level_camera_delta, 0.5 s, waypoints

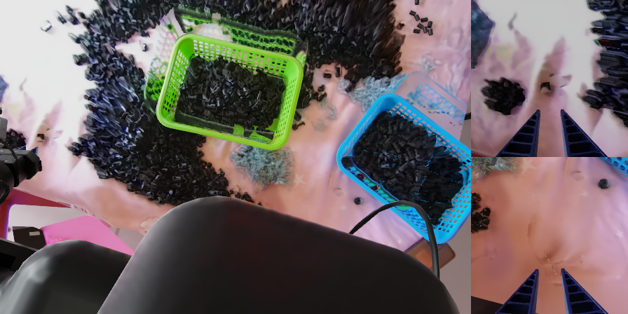R 180 965 -79, 2 86 50, 100 0 -4, 28. L -453 962 171, 3 84 55, 100 0 -5, 26. Camera 1035, 0 99 16, 100 0 0

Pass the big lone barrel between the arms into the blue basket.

R500500500500500500501 L495523509499497500499
